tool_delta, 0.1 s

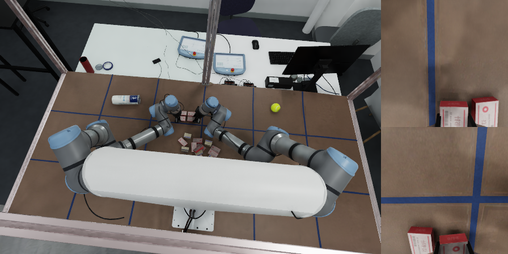R 49 1539 797, -36 93 7, -10 3 -99, 39. L -64 1545 806, 15 98 10, 10 -12 99, 38. Camera 1573, 1 90 43, 100 -1 0

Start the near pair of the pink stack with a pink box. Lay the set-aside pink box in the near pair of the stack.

R501502514500500500461 L497498509500500500462
